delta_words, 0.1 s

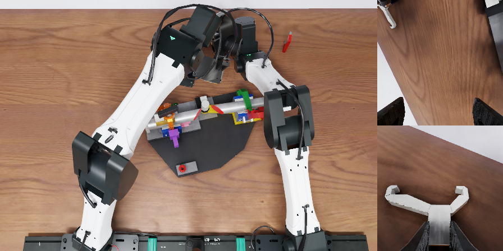R 91 896 623, -45 53 72, 85 1 52, 18. L -13 709 405, -5 90 43, -21 41 -89, 59. Camera 908, 0 95 32, 100 0 0

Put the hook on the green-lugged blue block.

R right 6 up 40 near 12 tipright 1 close 18 L right 0 open 1
